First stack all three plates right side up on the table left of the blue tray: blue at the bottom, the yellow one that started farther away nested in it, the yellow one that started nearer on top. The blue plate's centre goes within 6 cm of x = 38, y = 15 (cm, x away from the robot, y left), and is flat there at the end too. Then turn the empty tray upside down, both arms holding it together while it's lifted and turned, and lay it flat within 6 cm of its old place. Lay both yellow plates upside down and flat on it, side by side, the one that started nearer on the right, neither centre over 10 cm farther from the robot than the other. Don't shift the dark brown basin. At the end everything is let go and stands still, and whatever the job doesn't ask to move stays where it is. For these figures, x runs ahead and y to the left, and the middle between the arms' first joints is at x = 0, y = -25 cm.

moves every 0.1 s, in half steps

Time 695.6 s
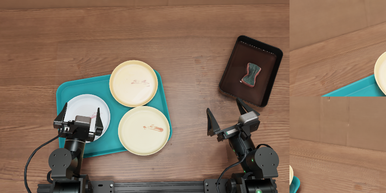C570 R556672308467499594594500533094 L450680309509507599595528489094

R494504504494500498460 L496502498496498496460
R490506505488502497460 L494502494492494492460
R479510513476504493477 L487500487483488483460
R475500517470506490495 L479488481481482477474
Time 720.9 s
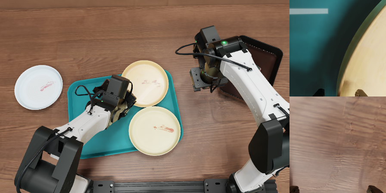C570 R547694330500600504599500516050 L484720326525587542563452562024

hold
hold
L500500500500500500476
L500500500500500500476
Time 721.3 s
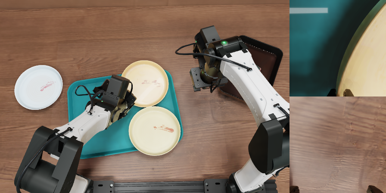C570 R547694330500600504599500516050 L484720326526587542562452562005

L500500500500500500494
hold
hold
hold
L496474504
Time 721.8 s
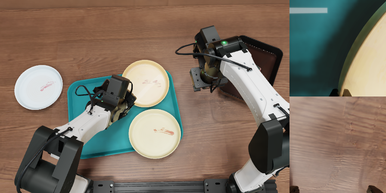C570 R547694330500600504599500516050 L484720326526587541562452562004

L492450508502500498497
L483414517504498496497
L478388531510496495497
L460388542516488493497
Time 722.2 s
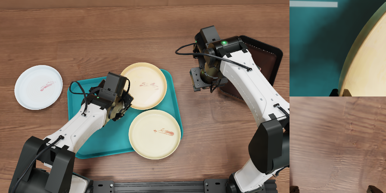C570 R547694330500600504599500516050 L481713323524590536562457566004

L438408539516482493497
L433438524510482495497
L429450518508482494497
L425452516508482494497
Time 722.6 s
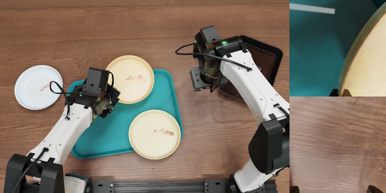C570 R547694330500600504599500516050 L469707324522590538553457573004

L419452513508482494497
L417456511508482496497
L415458509508482496497
L419458509508482498497
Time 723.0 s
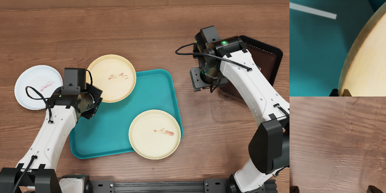C570 R547694330500600504599500516050 L455705322518591538543458580004

L417458509508482498497
L415458511508484498497
L415456515510484499497
L413458515510486501497
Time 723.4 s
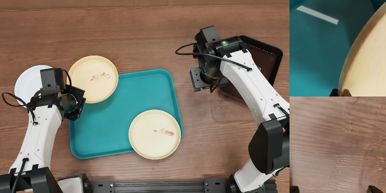C570 R547694330500600504599500516050 L442704320515592537532460586004

L411464511508486500497
L411470511508486502497
L411478509506486502497
L409482507504486502497
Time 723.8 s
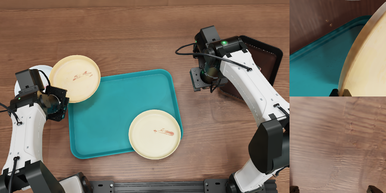C570 R547694330500600504599500516050 L428703319511592537522461589004

L410482505504488500497
L408482505504488502497
L406480505504488502497
L408480505504488502497
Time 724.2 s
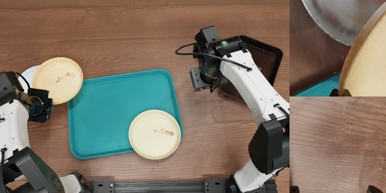C570 R547694330500600504599500516050 L415703317509593536513463592004

L406482505504486502497
L412484505504488502497
L420484503504488504497
L438482505506492504497
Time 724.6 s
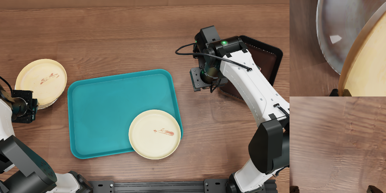C570 R547694330500600504599500516050 L403704317506594535505465594004

L452492507506494504497
L460500508506496504497
L463506508506498502497
L465504508506498504497
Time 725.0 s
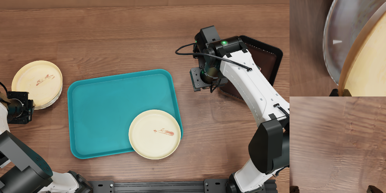C570 R547694330500600504599500516050 L399707316506594534503466594004

L470500506506498504497
L476500507506498504497
L478504505506498502497
L482508503
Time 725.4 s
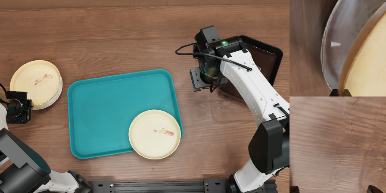C570 R547694330500600504599500516050 L397708317505593535503464593004

L486512499
L490508497
L492506496
L490502497
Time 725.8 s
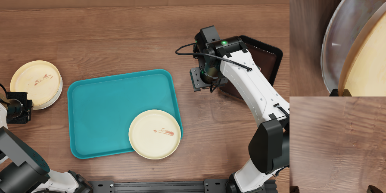C570 R547694330500600504599500516050 L397709317505593536503464593004

L490502497
L490502497
L490500497
L494500498
L496500498
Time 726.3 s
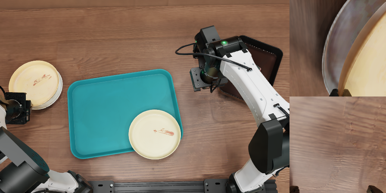C570 R547694330500600504599500516050 L396709317504593537502463593004

hold
hold
hold
hold
L500506500
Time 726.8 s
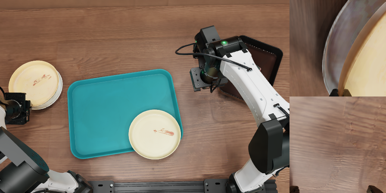C570 R547694330500600504599500516050 L396709317504593537503463593004

L500512498
L500524496500498500497
L500532494
L502528494500496500497
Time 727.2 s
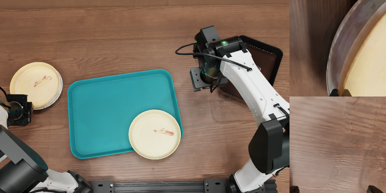C570 R547694330500600504599500516050 L396713317504593538503462593004

L502522494
L502510498
L500504498
hold
